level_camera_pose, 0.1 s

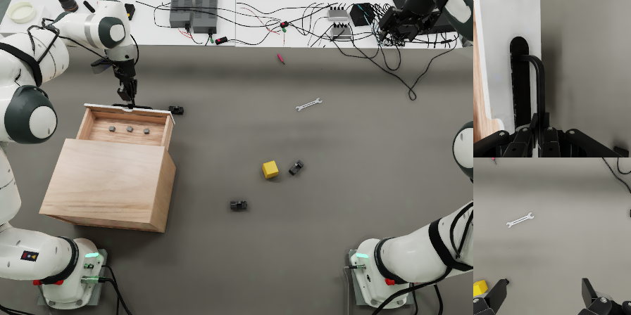R 491 645 665, -3 100 -3, 100 3 4, 89. L -395 920 607, -2 84 -54, 7 54 84, 10. Camera 1074, 1 92 39, 100 -1 0
R623661416497600497600503504089 L401730402498584446507554584010

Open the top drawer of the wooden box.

L401730404496584446507554584000
